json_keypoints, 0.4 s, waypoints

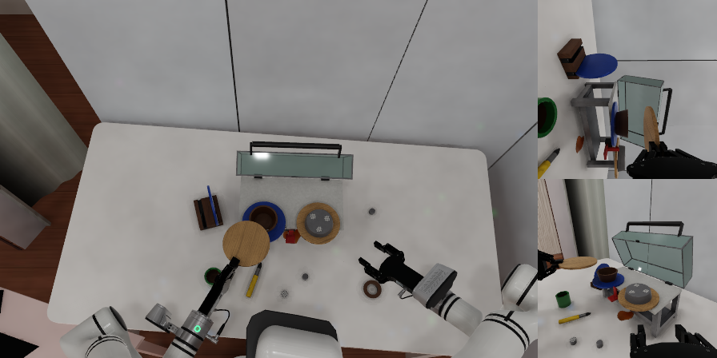R 320 -226 151, 64 64 -43, 71 -71 0, 50. L 291 102 186, 87 -49 -3, 3 -1 100, 6. Camera 35 32 1284, 39 -1 -92, 0 -100 1
{"right": {"points": [243.0, -303.1, 202.3, 295.0, -201.5, 151.2, 344.7, -251.2, 151.1]}, "left": {"points": [186.9, 161.1, 190.1, 291.8, 102.1, 199.2, 290.9, 102.3, 173.4]}}

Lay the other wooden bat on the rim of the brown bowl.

{"right": {"points": [242.8, -303.0, 202.0, 294.7, -201.3, 151.0, 344.7, -251.4, 151.0]}, "left": {"points": [257.1, 126.9, 174.9, 361.1, 66.9, 184.4, 361.1, 67.0, 164.4]}}
